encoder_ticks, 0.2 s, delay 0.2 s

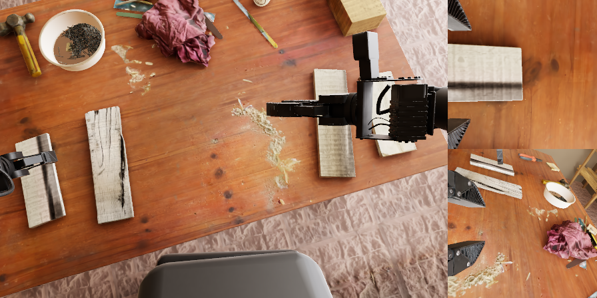R joints -25 -49 13 -109 -128 68 -36, 425 -105 191, 27 73 -63, 34 -69 -64, 49. L joints 18 60 21 -105 114 66 56, 342 479 34, 29 9 -95, 31 -95 0, 108. Camera 150 -1 868, 27 2 -96, 0 -100 -2
1769,1492,2195,813,588,2826,1641,49,2252,2730,2289,855,3346,2796,2683,108

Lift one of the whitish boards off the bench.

1767,1492,2196,814,587,2826,1641,48,2237,2726,2267,868,3318,2790,2660,108
